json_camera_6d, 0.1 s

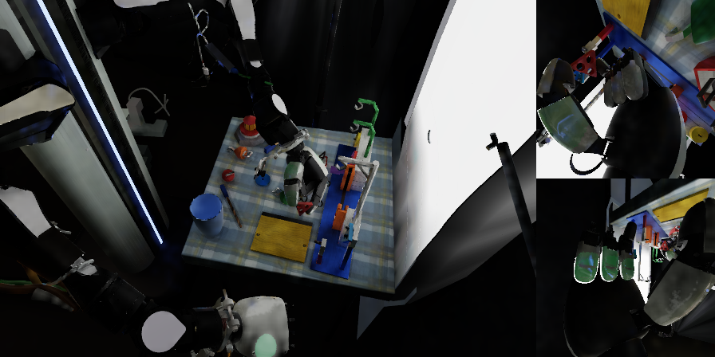R -33 253 673, -3 -20 98, -98 -17 -7, 66, tips 47 123 71, 58 36 85, 27 85 -4, 45 78 -12, 57 81 -32. L 76 63 821, 18 71 -69, 68 41 60, 35, tips 37 -104 74, 40 -46 80, 18 -76 6, 34 -76 -8, 48 -75 -21. Camera 815, 0 -61 -79
{"right": {"position": [-0.033, 0.253, 0.673], "rotation": [-0.176, 0.966, 0.190, -0.984, -0.166, -0.067], "gripper": 0.066, "thumb": [0.047, 0.123, 0.071], "index": [0.058, 0.036, 0.085], "middle": [0.027, 0.085, -0.004], "ring": [0.045, 0.078, -0.012], "little": [0.057, 0.081, -0.032]}, "left": {"position": [0.076, 0.063, 0.821], "rotation": [-0.709, 0.574, 0.410, 0.683, 0.414, 0.602], "gripper": 0.035, "thumb": [0.037, -0.104, 0.074], "index": [0.040, -0.046, 0.080], "middle": [0.018, -0.076, 0.006], "ring": [0.034, -0.076, -0.008], "little": [0.048, -0.075, -0.021]}}

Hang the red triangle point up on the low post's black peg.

{"right": {"position": [-0.033, 0.253, 0.673], "rotation": [-0.176, 0.966, 0.187, -0.984, -0.166, -0.067], "gripper": 0.071, "thumb": [0.047, 0.123, 0.071], "index": [0.058, 0.037, 0.085], "middle": [0.027, 0.085, -0.004], "ring": [0.045, 0.078, -0.012], "little": [0.057, 0.081, -0.032]}, "left": {"position": [0.077, 0.068, 0.812], "rotation": [-0.732, 0.591, 0.338, 0.638, 0.421, 0.645], "gripper": 0.020, "thumb": [0.037, -0.104, 0.074], "index": [0.040, -0.046, 0.080], "middle": [0.018, -0.076, 0.006], "ring": [0.034, -0.076, -0.008], "little": [0.048, -0.075, -0.021]}}
